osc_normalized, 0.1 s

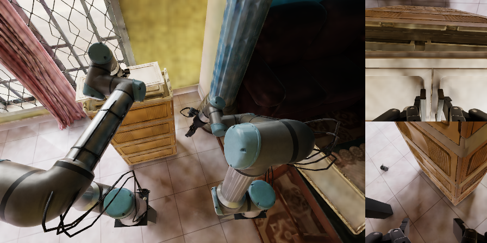R 411 -24 660, -2 45 -89, 87 -44 -24, 68. L 573 337 968, 48 11 -87, -23 97 0, 37. Camera -124 43 1628, 54 -3 -84, -6 -100 0

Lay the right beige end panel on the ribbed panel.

[-0.029, -0.133, -0.136, 0.110, 0.081, -0.130, -0.55, 0.000, 0.000, 0.000, 0.000, 0.001, -0.003, 0.99]
